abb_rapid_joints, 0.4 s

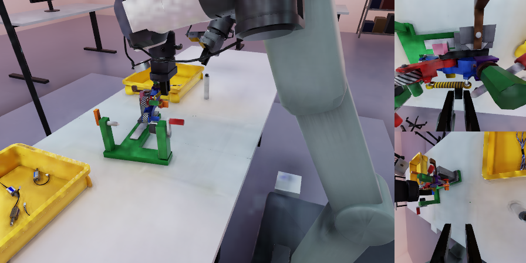R joints -53 -107 72 -119 34 -22 74, 290 -272 207, 24 56 -79, 2 -82 -58, 21. L joints -97 18 -72 -69 75 86 8, 347 -63 162, -3 4 -100, 12 -99 -4, 13. Camera -87 676 538, 33 -77 -54, -92 -39 -1
T_ROB_R: MoveAbsJ [-53.1,-107.4,72.2,-119.0,34.4,-22.0,73.8], vmax, fine, tool0;
T_ROB_R: g_MoveTo 21.5;
T_ROB_L: MoveAbsJ [-96.6,17.6,-72.5,-69.2,74.8,86.1,8.2], vmax, fine, tool0;
T_ROB_L: g_MoveTo 13.1;

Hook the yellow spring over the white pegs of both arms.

T_ROB_R: g_MoveTo 21.3;
T_ROB_L: MoveAbsJ [-96.6,17.7,-72.3,-68.1,74.8,85.9,9.3], vmax, fine, tool0;
T_ROB_L: g_MoveTo 0.0;
